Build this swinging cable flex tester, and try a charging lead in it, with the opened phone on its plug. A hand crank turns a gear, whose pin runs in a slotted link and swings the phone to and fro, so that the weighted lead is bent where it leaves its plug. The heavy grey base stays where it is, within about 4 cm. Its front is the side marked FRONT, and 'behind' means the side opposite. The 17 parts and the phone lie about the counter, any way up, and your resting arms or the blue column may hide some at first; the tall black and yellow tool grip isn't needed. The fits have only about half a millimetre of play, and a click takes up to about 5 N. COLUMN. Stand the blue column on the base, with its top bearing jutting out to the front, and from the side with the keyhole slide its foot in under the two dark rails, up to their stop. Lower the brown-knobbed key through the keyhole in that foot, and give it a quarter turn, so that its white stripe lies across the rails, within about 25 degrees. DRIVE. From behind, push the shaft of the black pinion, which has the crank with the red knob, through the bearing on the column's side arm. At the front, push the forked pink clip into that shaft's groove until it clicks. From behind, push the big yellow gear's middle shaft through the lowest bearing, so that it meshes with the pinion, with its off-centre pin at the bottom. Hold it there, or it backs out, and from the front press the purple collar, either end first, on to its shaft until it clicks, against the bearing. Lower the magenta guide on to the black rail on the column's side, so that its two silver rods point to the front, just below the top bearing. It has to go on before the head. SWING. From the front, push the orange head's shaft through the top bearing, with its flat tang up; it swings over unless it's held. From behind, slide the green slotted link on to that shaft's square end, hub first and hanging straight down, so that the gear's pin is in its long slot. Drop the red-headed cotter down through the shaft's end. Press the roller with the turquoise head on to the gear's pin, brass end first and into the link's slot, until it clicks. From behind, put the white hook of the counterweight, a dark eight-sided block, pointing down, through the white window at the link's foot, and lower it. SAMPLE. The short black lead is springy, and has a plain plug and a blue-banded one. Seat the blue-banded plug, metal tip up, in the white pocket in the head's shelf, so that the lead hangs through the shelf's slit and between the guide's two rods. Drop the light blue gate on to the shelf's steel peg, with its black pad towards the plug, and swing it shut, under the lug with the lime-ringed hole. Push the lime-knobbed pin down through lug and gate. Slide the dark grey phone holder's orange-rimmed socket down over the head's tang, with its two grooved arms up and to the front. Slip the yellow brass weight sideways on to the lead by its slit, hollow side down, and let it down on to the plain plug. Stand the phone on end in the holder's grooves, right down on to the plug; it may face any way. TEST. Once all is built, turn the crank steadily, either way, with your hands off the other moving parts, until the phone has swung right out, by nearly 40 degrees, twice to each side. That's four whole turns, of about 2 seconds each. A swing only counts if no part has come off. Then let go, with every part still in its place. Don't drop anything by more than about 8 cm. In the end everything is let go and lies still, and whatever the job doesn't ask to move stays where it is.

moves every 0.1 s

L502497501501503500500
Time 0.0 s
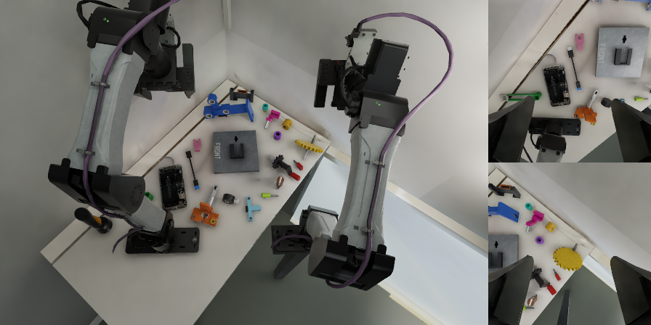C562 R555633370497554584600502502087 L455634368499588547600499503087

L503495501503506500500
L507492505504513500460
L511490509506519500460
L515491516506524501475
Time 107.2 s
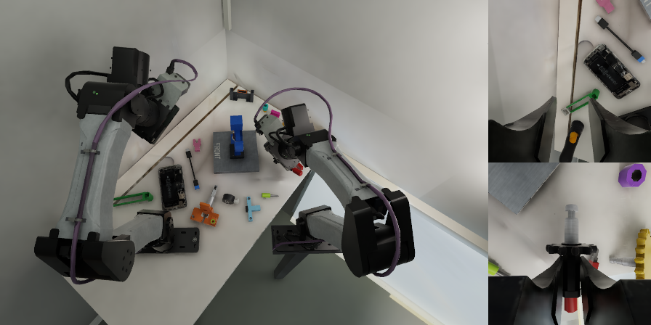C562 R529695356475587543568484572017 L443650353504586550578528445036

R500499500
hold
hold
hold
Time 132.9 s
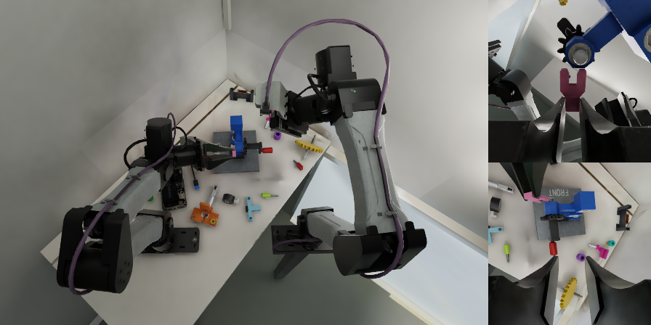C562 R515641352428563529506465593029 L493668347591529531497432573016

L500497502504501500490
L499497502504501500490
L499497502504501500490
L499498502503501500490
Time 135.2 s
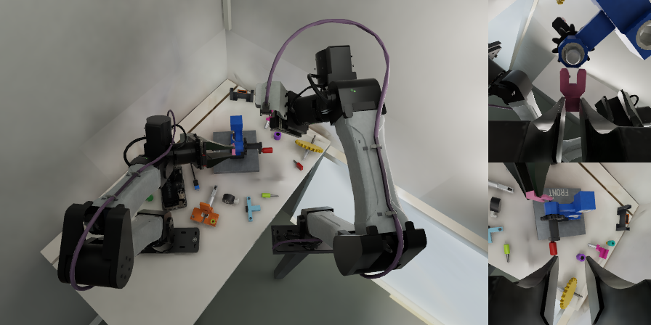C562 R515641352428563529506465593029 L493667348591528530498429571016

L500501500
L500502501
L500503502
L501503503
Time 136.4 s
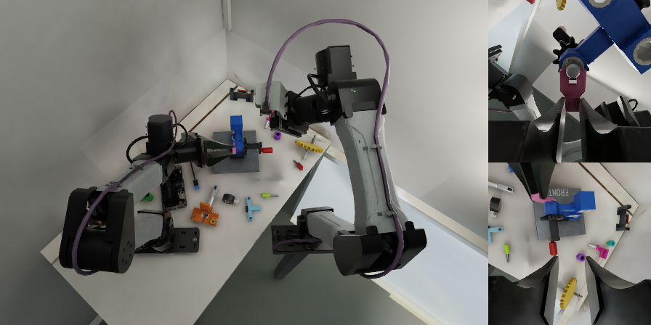C562 R515641352428563529506465593029 L493670351591528530498430571016

L500502502
L500502502
L500502502
L500502501
L500502501
L500502501
hold
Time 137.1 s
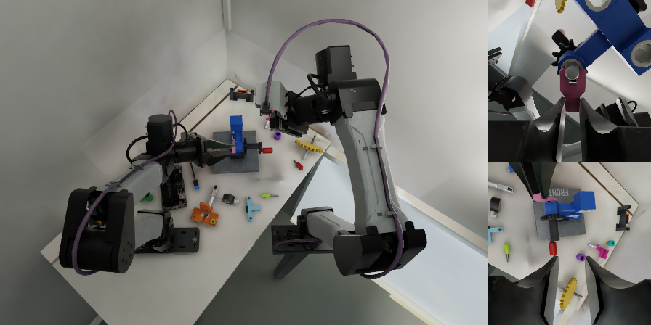C562 R515641352428563529506465593029 L493670351591529531498429571016

hold
hold
hold
hold
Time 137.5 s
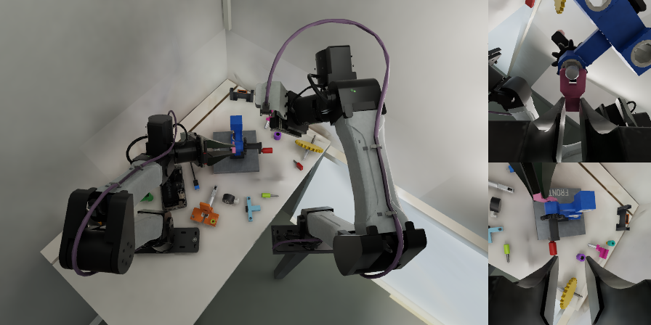C562 R515641352428563529506465593029 L493670351590529532497430571016

hold
hold
hold
hold
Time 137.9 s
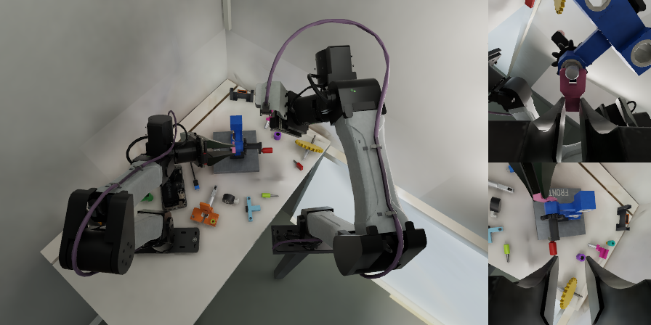C562 R515641352428563529506465593029 L493670351590528532497429571016

L500502500500501500490
L500504501
L500505503
L500507504
L500507504
L500507504
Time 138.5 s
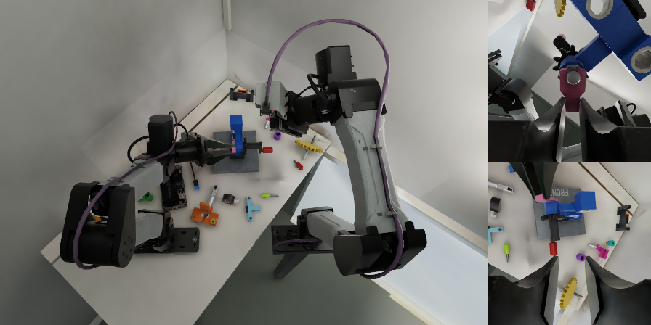C562 R515641352428563529506465593029 L493671352590529532497430571016

L499507504500501500490
L499506504
L499505503
L499504502
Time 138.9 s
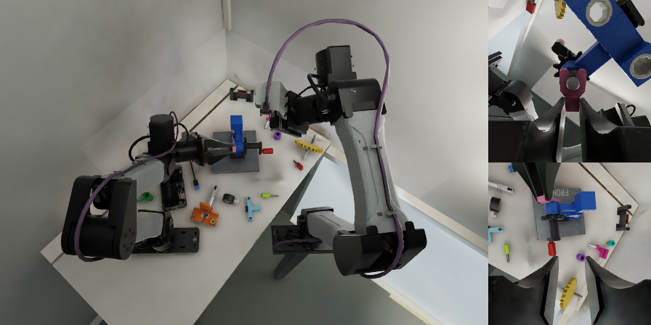C562 R515641352428563529506465593029 L493672353590528532497429571016

L499504502
L499504501
L498504501
L498504501
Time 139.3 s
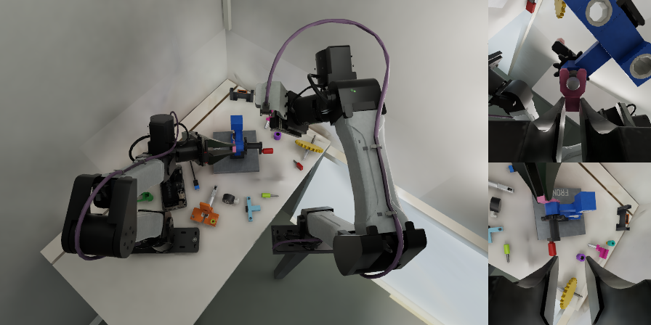C562 R515641352428563529506465593029 L493672353591528531497429570016

L498504501
L499503502
L499503502
L499503502
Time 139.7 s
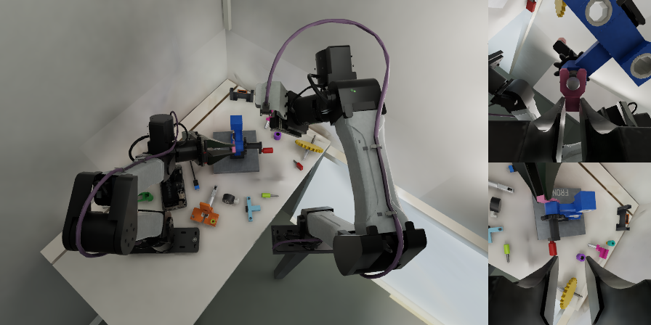C562 R515641352428563529506465593029 L493673353591527530498428570016

L500502501
L500502501
L500502501
L500502501
L500502501
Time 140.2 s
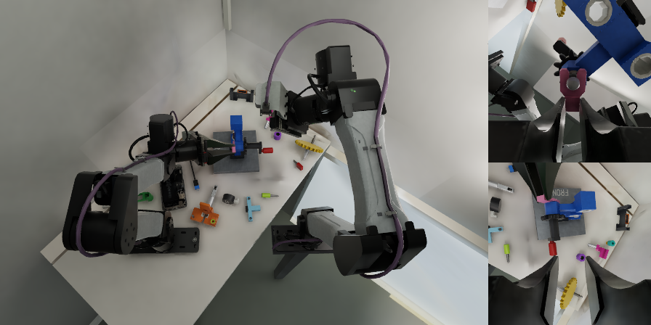C562 R515641352428563529506465593029 L493673353591527530498428570016

L500502501
L500502501
L500502501
L500502501
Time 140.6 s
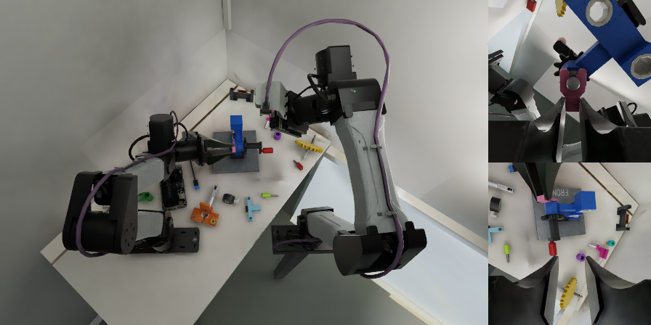C562 R515641352428563529506465593029 L493673353591527530498429570016

L500501500
L500500500500500500490
L500500500500500500514
L500500500500500500514
L500500500500501500512
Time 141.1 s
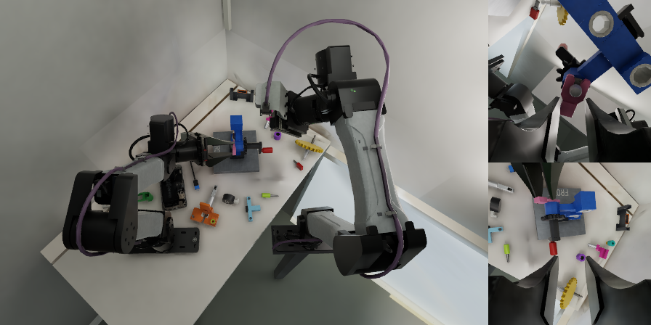C562 R515641352428563529506465593029 L492675354589531533498431572028

L502494496502504497500
L502491495504504496500
L502490496504504496500
L494490495504504496500
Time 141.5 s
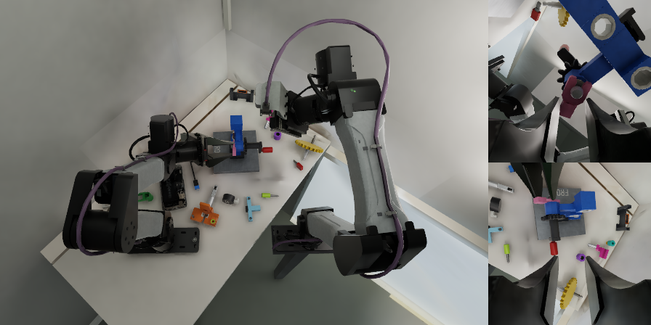C562 R515641352428563529506465593029 L492675354589531532498431572029

L487490494503504497500
L487492495503503498500
L488492493502504498500
L489492491502504498500
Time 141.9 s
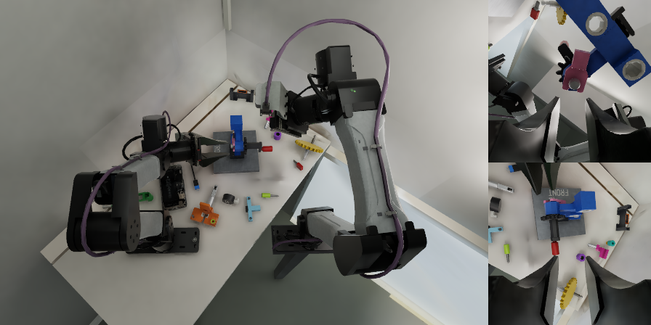C562 R515641352428563529506465593029 L487674354590530533497430572029

L489492492501504498500
L491492492501504499500
L492492492501504498500
L492493491501504498500
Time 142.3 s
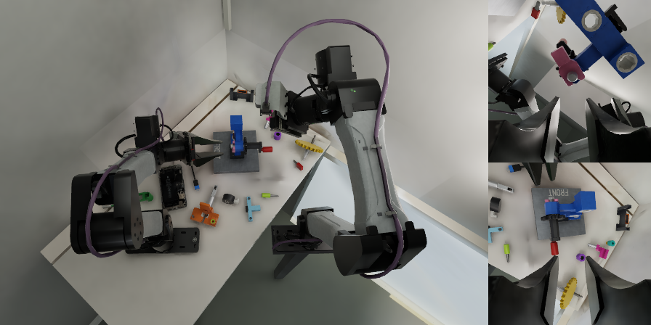C562 R515641352428563529506465593029 L484673354590530533498429571029

L492494491500503498500
L493494492500503498500
L496494493499503498500
L499495493499503498500
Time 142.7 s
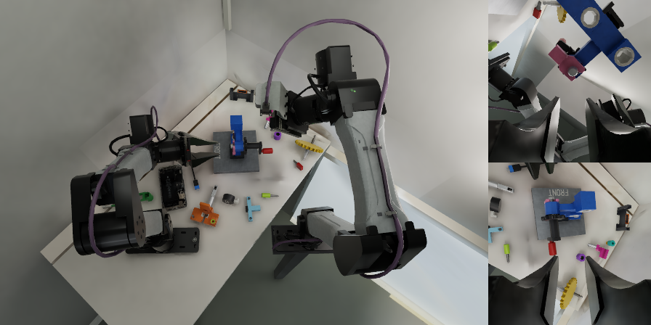C562 R515641352428563529506465593029 L481673353590530533498428570029

L501496494498503497500
L501496495498502497500
L501495496498502497500
L501495496498502497500
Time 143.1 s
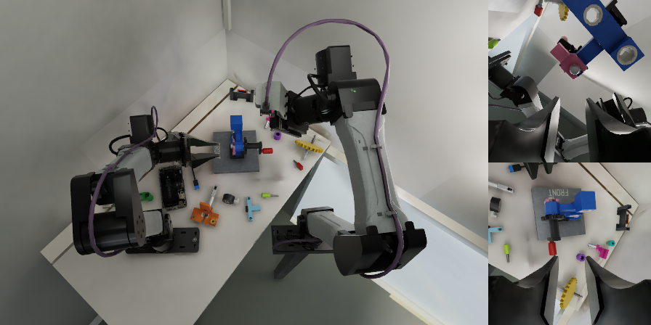C562 R515641352428563529506465593029 L482673352590530532499429570029

L501495497499502497500
L500497498
hold
hold
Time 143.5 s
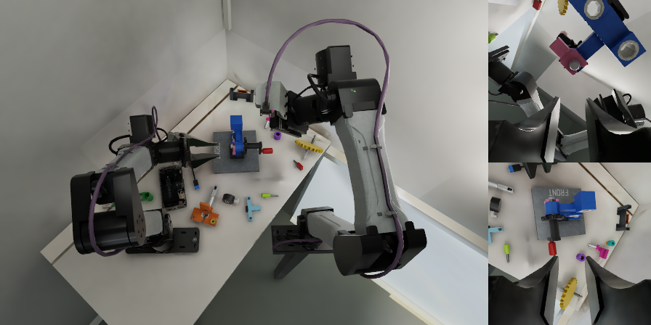C562 R515641352428563529506465593029 L482672352591528530498429571029

hold
hold
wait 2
R503495498502502500500 L498495501503499501500
R506490497504504499500 L496491502507499501500
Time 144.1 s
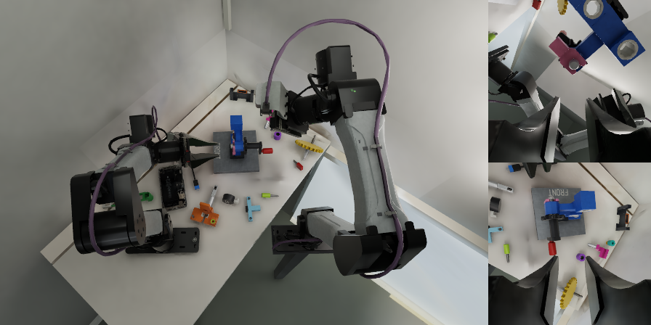C562 R515641353428563529506464593029 L481672352591527530498429570029

R513481495507507499500 L494486502512500502500
R516475493510509498500 L495484501516500503500
R517474491510509498500 L496485500516501503500
R511482490506507499500 L498489498512501502500
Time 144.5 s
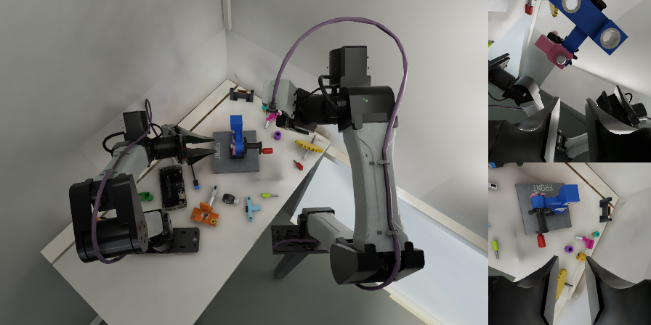C562 R519634352431560541513454588029 L479668353590526534500421561029

R511488491504506499500 L499492499511501502500
R510492493503506499500 L500494498510501503500
R510491493503506498500 L500494499511501503500
R509490492504505498500 L500494499510501503500
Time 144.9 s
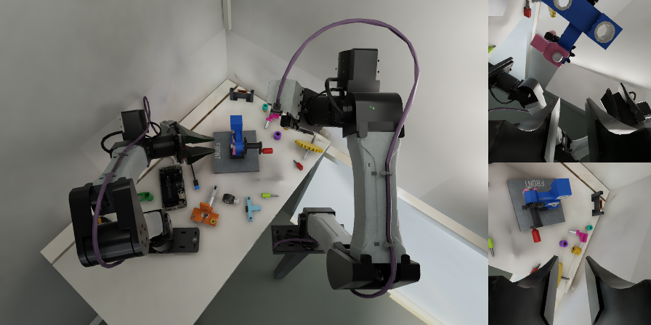C562 R522632352434558547517451585029 L479667353590525535502416555029

R509490492504505498500 L500495500510500503500
R509491493504505499500 L500494501510500503500
R508492493504505499500 L499494501510500504500
R506492493503504499500 L499496501509500504500
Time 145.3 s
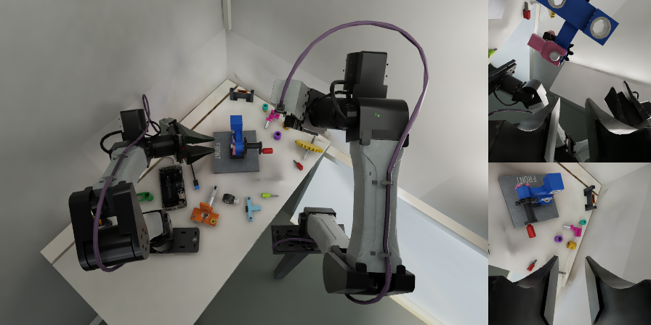C562 R525630351436557552521448582029 L479666353590525536504413550029

R503494494502502499500 L499496502508500503500
R502496495 L500498501505499502500
R502498495 L500499501504499502500
R502498495 L500498501504499502500
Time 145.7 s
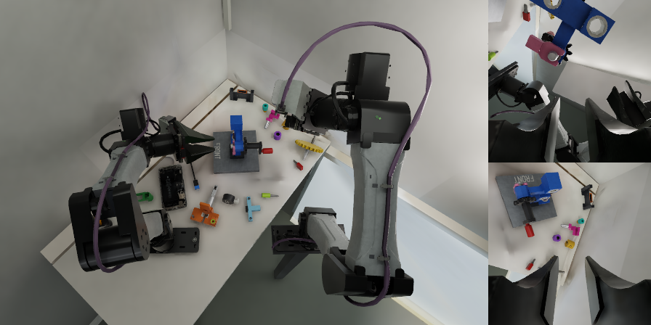C562 R525629351437556553522447582029 L479665353590525536505412548029

R501498495 L500499501503499502500
R501498496 L500499501503499502500
R500498497
L500502502
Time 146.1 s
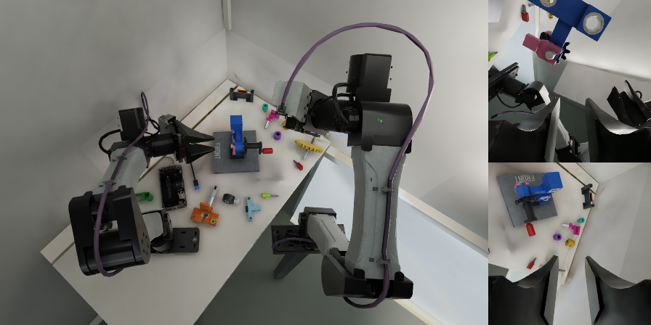C562 R525629350437556554522446581029 L479664353590524537505411545029

L500502502
L500502501
L500502501
hold
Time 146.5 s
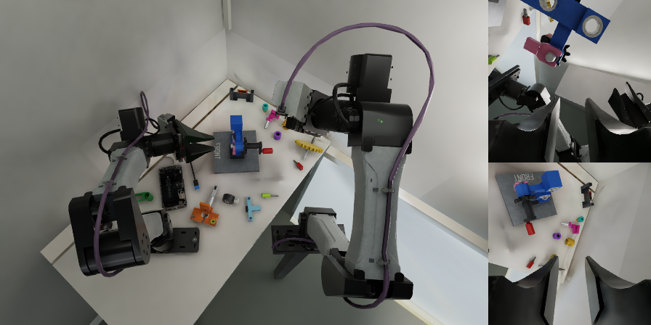C562 R525629350438556554522446581029 L479664353589525538506411545029

hold
R509493498506505499500 L500499500506501502500
R518486497511510498500 L501496499514502505500
R524481495515513497500 L502494500520503508500
